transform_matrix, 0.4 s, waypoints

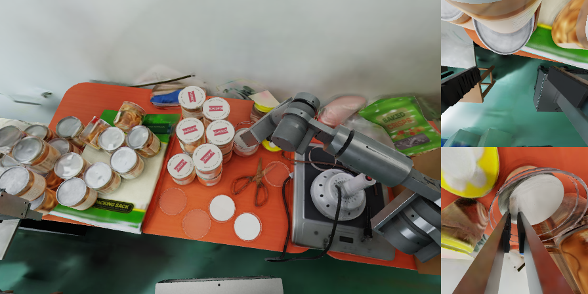R 667 -129 80, 29 24 -93, -63 78 0, 8. L 405 537 119, -2 0 -100, 1 -100 0, 96. Camera 289 2 781, 42 -3 -91, -4 -100 1
right matrix: -0.723 -0.629 0.287 0.667 -0.582 0.778 0.238 -0.129 -0.373 0.005 -0.928 0.080; gripper: 0.008
left matrix: 1.000 0.013 -0.023 0.405 0.013 -1.000 0.002 0.537 -0.023 -0.002 -1.000 0.119; gripper: 0.096

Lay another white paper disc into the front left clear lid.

right matrix: -0.724 -0.626 0.290 0.668 -0.579 0.779 0.240 -0.129 -0.376 0.006 -0.926 0.187; gripper: 0.006
